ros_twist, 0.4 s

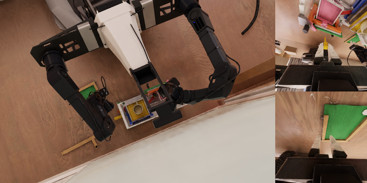R 57 -241 66, -25 -2 -97, 7 -100 0, 26. L 189 99 250, -39 -6 -92, 28 -96 -5, 12. Camera 328 -115 1494, -13 6 -99, 42 91 0

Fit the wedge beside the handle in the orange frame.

right_twist: {linear: {x: 0.000, y: 0.000, z: 0.000}, angular: {x: 0.00, y: 0.00, z: 0.00}}
right_gripper: {position: 0.028}
left_twist: {linear: {x: 0.073, y: -0.088, z: -0.063}, angular: {x: -0.01, y: -0.45, z: -0.45}}
left_gripper: {position: 0.000}
